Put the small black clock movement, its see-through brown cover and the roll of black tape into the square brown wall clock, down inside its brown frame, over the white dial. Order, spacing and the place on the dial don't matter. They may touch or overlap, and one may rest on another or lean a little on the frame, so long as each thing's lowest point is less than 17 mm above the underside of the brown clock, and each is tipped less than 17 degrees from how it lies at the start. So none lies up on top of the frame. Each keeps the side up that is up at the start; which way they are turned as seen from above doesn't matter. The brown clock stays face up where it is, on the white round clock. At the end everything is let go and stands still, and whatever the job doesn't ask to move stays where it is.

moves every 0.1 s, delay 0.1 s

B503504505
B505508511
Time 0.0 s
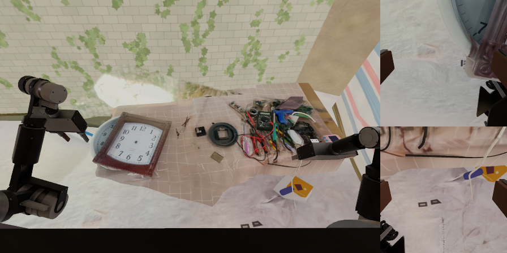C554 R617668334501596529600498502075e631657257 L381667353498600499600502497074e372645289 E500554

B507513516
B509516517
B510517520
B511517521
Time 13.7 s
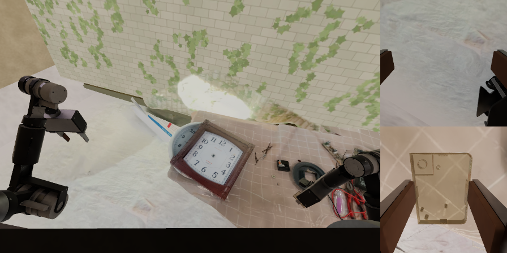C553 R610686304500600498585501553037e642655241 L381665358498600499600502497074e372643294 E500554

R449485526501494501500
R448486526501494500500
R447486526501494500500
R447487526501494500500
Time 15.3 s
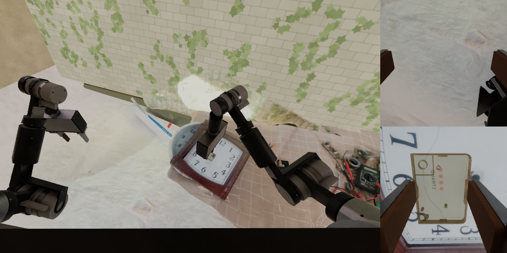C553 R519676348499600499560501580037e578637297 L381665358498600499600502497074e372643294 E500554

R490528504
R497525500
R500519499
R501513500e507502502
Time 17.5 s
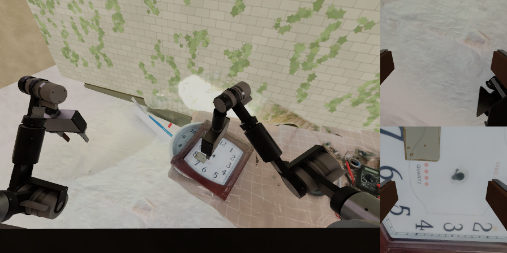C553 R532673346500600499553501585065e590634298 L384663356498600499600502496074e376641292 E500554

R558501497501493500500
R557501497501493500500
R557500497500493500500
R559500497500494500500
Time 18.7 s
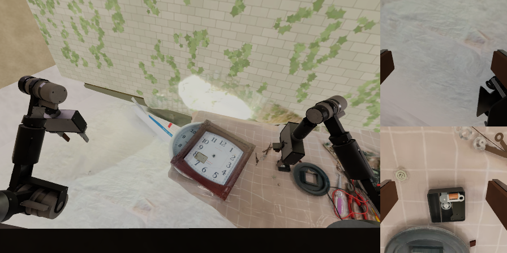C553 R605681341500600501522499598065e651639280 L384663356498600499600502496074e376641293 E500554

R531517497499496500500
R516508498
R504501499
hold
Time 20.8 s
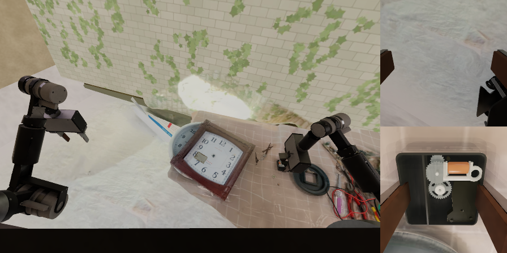C553 R612699343500600500514500599045e656642274 L381665358498600499600502497074e372643294 E500554

R500500500500500500495
R500500500500500500505
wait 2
R500486500
R499472500
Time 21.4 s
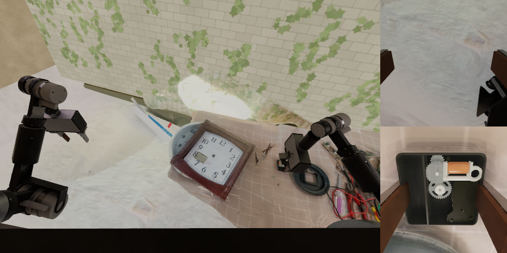C553 R613698343500600500514500599046e656642275 L381665358498600499600502497074e372643294 E500554

R489466501500502501500
R479464499500504501500
R463470498501506500500
R449476498501509500500
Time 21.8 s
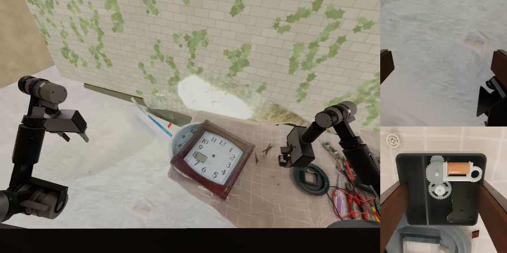C553 R606684342500600500519500598046e652641281 L381665358498600499600502497074e372643294 E500554

R443481497500509501500
R442484496500508501500
R441489495500508500500
R441494496500509500500
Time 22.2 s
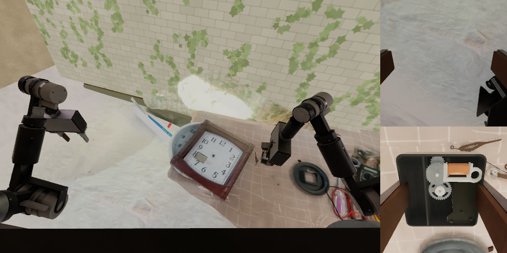C553 R582676341500600500533500594046e633644290 L381665358498600499600502497074e372643294 E500554

R442498496500509501500
R440499495500508501500
R441499494500508500500
R441499495500509500500
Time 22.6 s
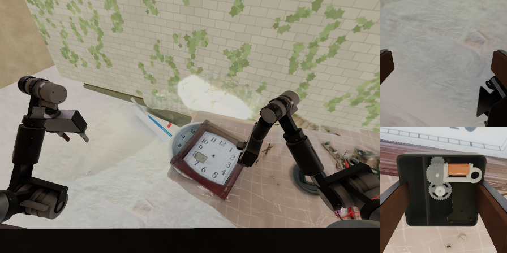C553 R556675339500600500547500588046e611645294 L381665358498600499600502497074e372643294 E500554

R445502495500509501500
R447503495500508501500
R468516496500504500500
R486527497
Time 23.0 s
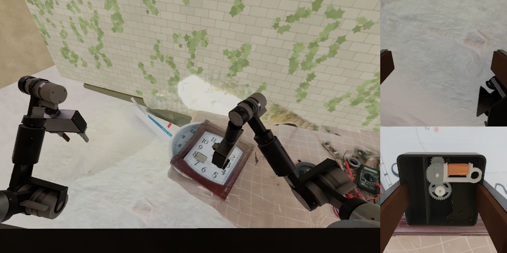C553 R534677338499600500558500582046e593644294 L380665358498600499600502497074e372643294 E500554

R497524498
R500518499
R500513500
R500509499
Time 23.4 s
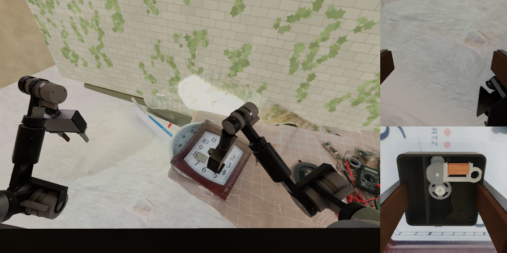C553 R535684334499600500558500581046e596644287 L384663356498600499600502496074e376641292 E500554

R500505500
hold
hold
hold
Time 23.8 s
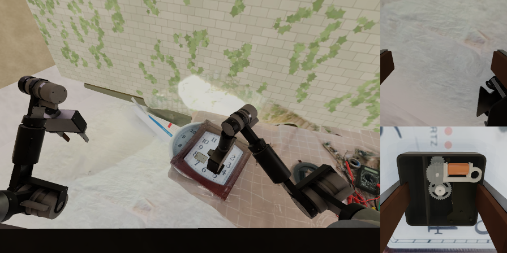C553 R535686334499600500558500581046e596644286 L384663356498600499600502496074e376641292 E500554

R500500499500500500517
R500500500500500500517
R500500500500500500506
hold
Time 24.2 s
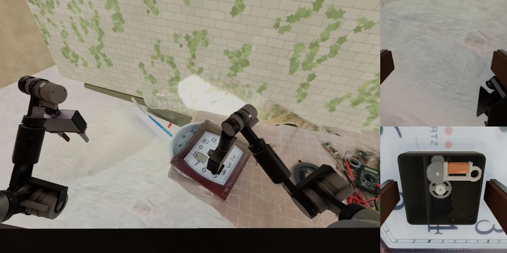C553 R535686334499600500558500581062e596644287 L384663356498600499600502496074e376641292 E500554

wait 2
R501485500
R502469500
R518469502500500500507
R536473504500500500507
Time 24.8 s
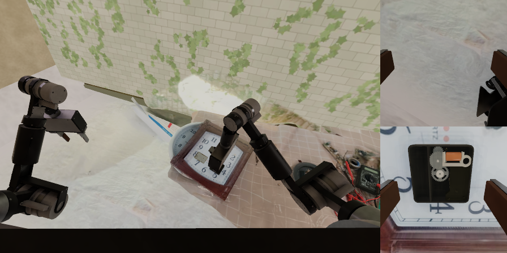C553 R537678334500600500558500581064e597643289 L384663356498600499600502496074e376641292 E500554

R551486505
R559498505
R562501503
R561500503
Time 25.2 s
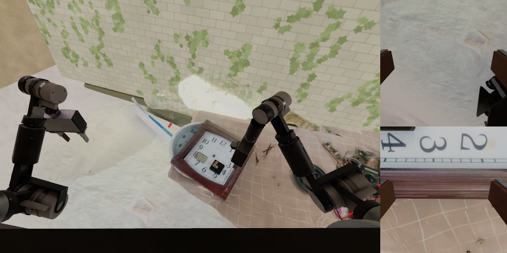C553 R560673335499600500558500581069e613643289 L384663356498600499600502496074e376641292 E500554

R563501504
R562501504500499500500
R562503504
R563504504
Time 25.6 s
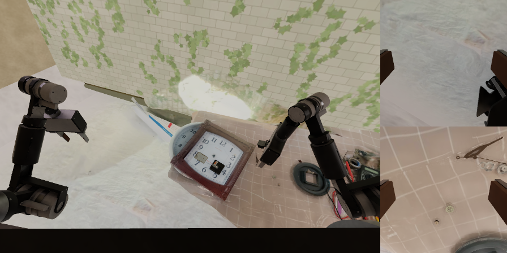C553 R587673337499600500557500582069e634643284 L384663356498600499600502496074e376641292 E500554

R562505503
R561506503
R563507503
R562507503
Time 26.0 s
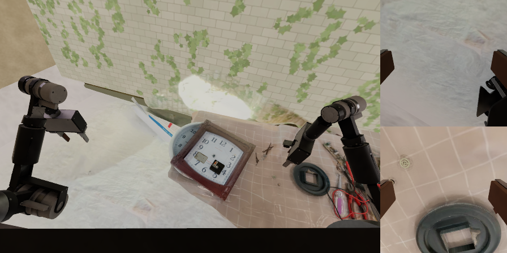C553 R613675338499600500557500582069e653640276 L384663356498600499600502496074e376641292 E500554

R562506502499499499500
R562506502
R561506503
R562506502
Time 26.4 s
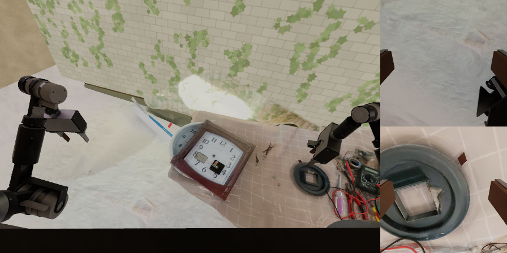C553 R641678340500600500556500583069e668635268 L384663356498600499600502496074e376641292 E500554

R562506502e522488484
R561506503e519488487
R561506503
R561505502500499500500
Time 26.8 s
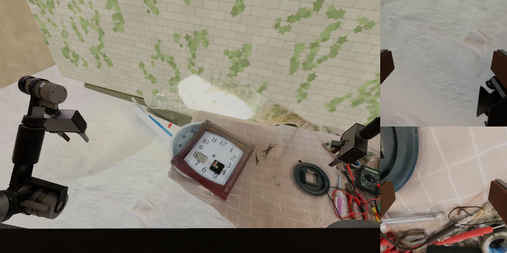C553 R668681341500600499556501583069e678629262 L384663356498600499600502496074e376641292 E500554

R561505502
R560505503
R548504503
R538503502
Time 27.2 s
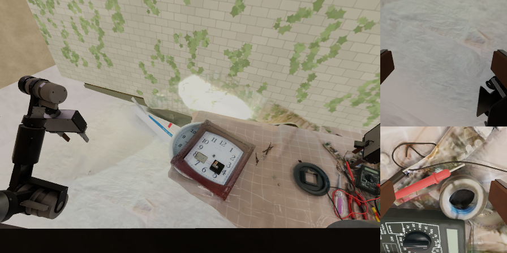C553 R693683342500600500555500584069e685622260 L384663356498600499600502496074e376641292 E500554

R519502501
R503500500
hold
hold
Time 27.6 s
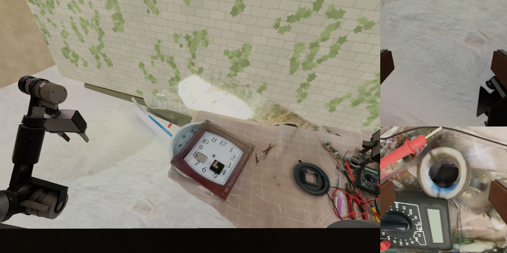C553 R701684342500600500555500583069e686621261 L384663356498600499600502496074e376641292 E500554

R501510500500506500500
R502521500500512500500
R501522499500508500500
R501520499500503500500
R500515499
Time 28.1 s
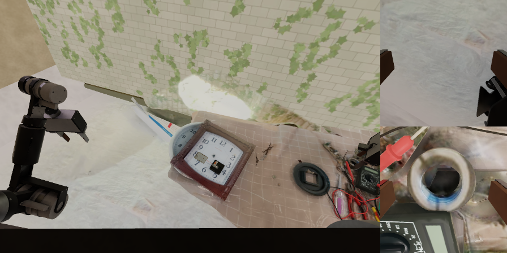C553 R702692343500600500564500577069e684623261 L384663356498600499600502496074e376641292 E500554

R499510500
R500508500
R500506500
R500503499500500500495
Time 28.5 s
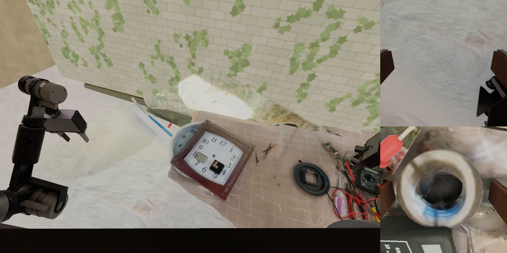C553 R702696343500600500565500576069e683624261 L384663356498600499600502496074e376641292 E500554

R500501499500500500495
R500500500500500500489
R500500500500500500489
R500500500500500500489
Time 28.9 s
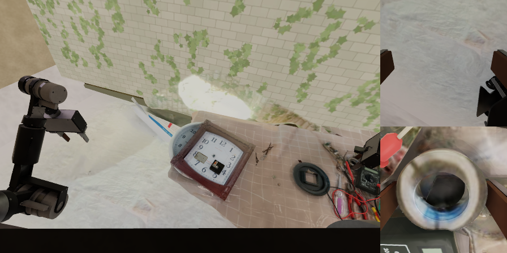C553 R702697342500600500565500576058e683624261 L384663356498600499600502496074e376641292 E500554

R500500500500500500489
R500500500500500500489
R500500500500500500495
R500500500500500500495
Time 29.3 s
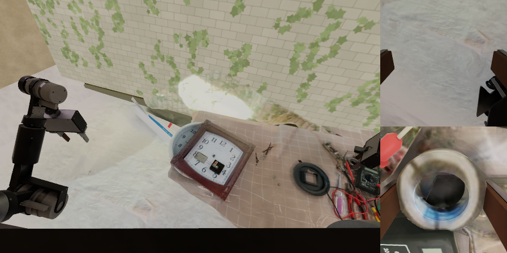C553 R702697342500600500565500576053e683624261 L384663356498600499600502496074e376641292 E500554

R500500500500500500495
R500500500500500500505
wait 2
R499494502
R498487503
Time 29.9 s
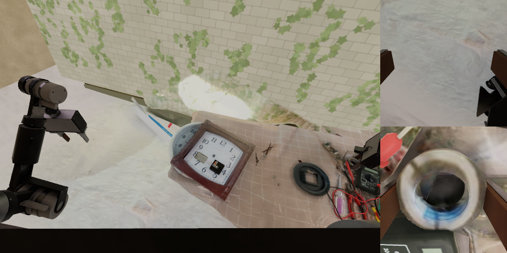C553 R701696342500600500565500576054e683624261 L384663356498600499600502496074e376641292 E500554

R498477503
R499469502
R489466502
R479466503
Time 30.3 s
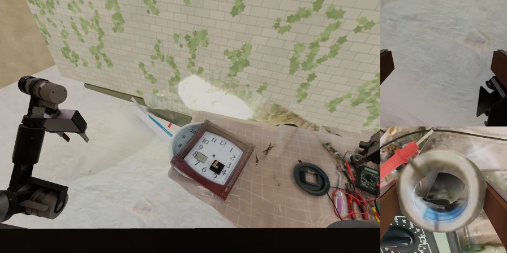C553 R700686343500600499565501576054e684622262 L384663356498600499600502496074e376641292 E500554

R461480503
R445493503
R440497503500498500500
R441497503
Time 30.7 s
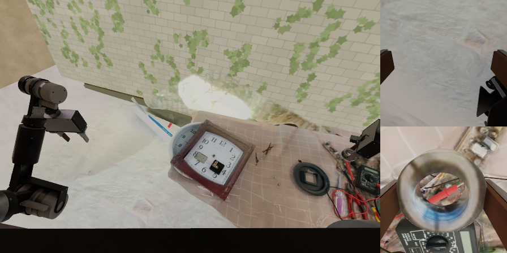C553 R681678345500600500565500576054e681625264 L384663356498600499600502496074e376641292 E500554

R441497503
R440497503501498501500
R439497503
R440497502
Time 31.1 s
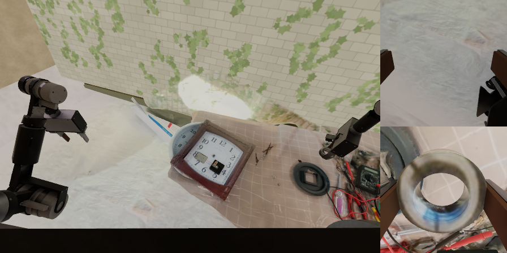C553 R654676346500600500563500577054e671631269 L384663356498600499600502496074e376641292 E500554

R440496503
R440496503500499500500
R439496503
R439496503500498500500
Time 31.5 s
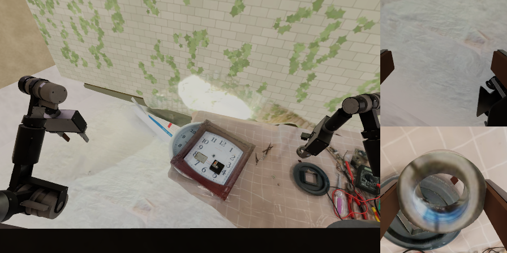C553 R625677350500600500562500578054e655639281 L381665358498600499600502497074e372643294 E500554

R440497503e457510519
R440497503e455509518
R439497503500499501500
R439497503500498501500
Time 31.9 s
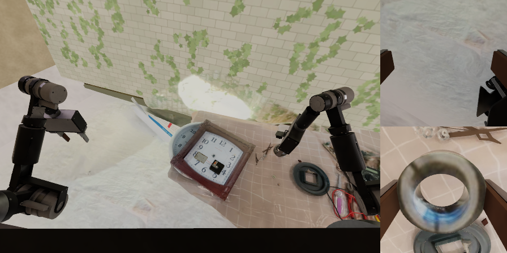C553 R598676351500600500561500579054e636642290 L381665358498600499600502497074e372643294 E500554

R439498503
R439499503500498500500
R438499502
R440499503
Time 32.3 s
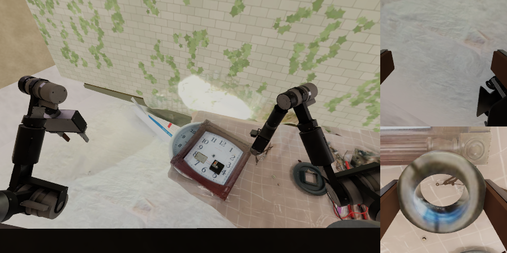C553 R572675353500600500559500581054e618642297 L381665358498600499600502497074e372643294 E500554

R440499503
R442500502501498500500
R460512501
R478523500
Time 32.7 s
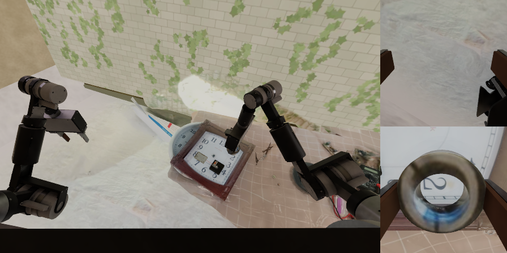C553 R547676354500600501558500582054e600640300 L381665358498600499600502497074e372643294 E500554

R491523499
R498519499
R500514499
R501510499
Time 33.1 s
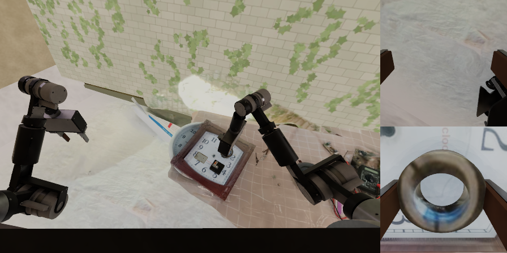C553 R547683351500600501558500581054e601639295 L384663356498600499600502496074e376641292 E500554

R501505500
hold
hold
hold
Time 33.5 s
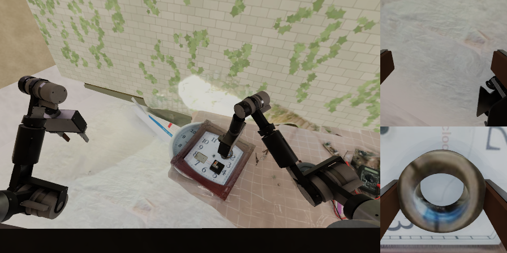C553 R547685351500600501558500581054e601640294 L384663356498600499600502496074e376641292 E500554

R500500500500500500515
R500500500500500500515
R500500500500500500506
hold
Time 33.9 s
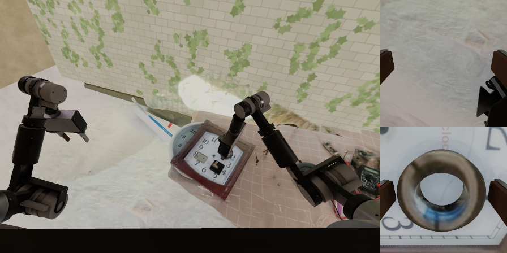C553 R547685351500600501558500581068e601640294 L384663356498600499600502496074e376641292 E500554

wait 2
R500489500
R500478500
R500470499
R501464498
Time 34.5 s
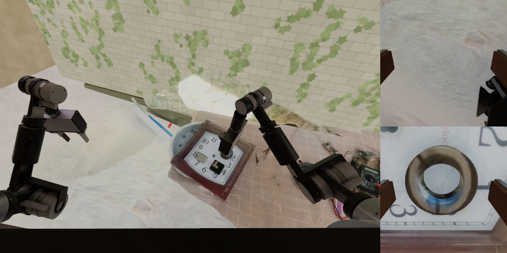C553 R548679351500600500558500581068e601638296 L384663356498600499600502496074e376641292 E500554

R505464491
R509466483
R510475483
R509482485
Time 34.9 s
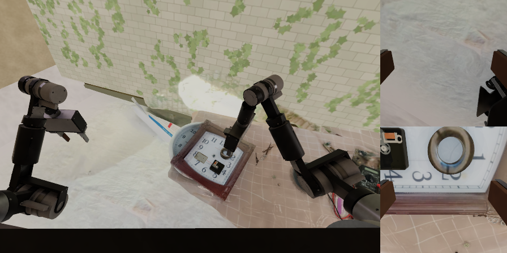C553 R550664345500600500558500581068e601636299 L384663356498600499600502496074e376641292 E500554

R505492492
hold
hold
hold
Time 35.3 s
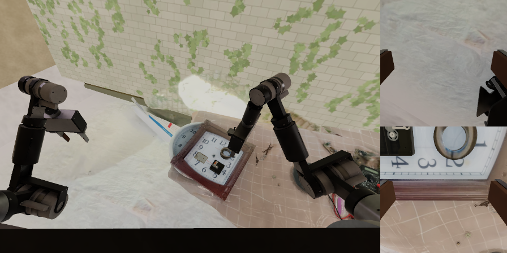C553 R552660343500600501558500581068e602636298 L384663356498600499600502496074e376641292 E500554

hold
hold
hold
hold
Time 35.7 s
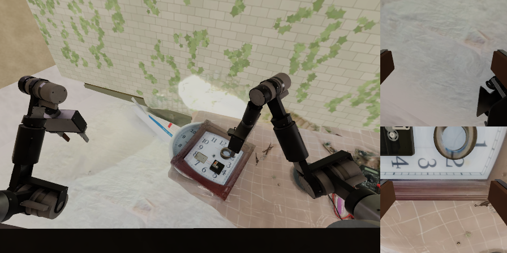C553 R552660343500600501558500581068e602636298 L384663356498600499600502496074e376641292 E500554

hold
hold
hold
hold
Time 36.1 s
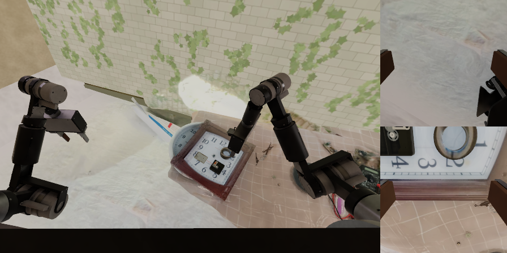C553 R552660343500600501558500581068e602636298 L384663356498600499600502496074e376641292 E500554

hold
hold
hold
hold
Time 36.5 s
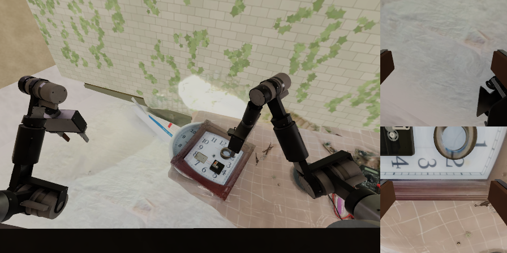C553 R552660343500600501558500581068e602636298 L384663356498600499600502496074e376641292 E500554

done
